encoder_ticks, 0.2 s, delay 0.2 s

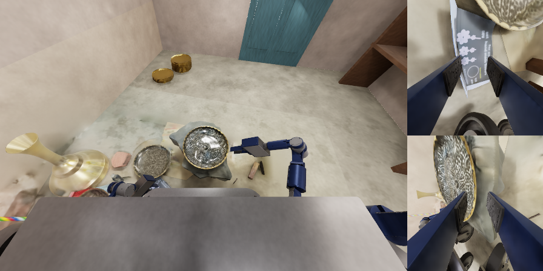R joints -86 92 113 -91 46 96 -13, 503 -185 302, 25 72 -65, 1 -67 -74, 30. L joints -67 -87 105 -98 -8 59 -55, 350 314 77, 23 -25 -94, 66 -67 34, 39. Torso joints 55. Base. Camera 120 -1 973, 59 -1 -81, 0 -100 1
1068,3092,3338,1007,2576,3143,1902,30,1284,1054,3239,933,1952,2714,1423,39,55,0,0,2048

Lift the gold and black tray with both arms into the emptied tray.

1068,3092,3338,1007,2576,3143,1902,30,1298,1059,3241,864,1958,2768,1411,40,55,0,0,2048
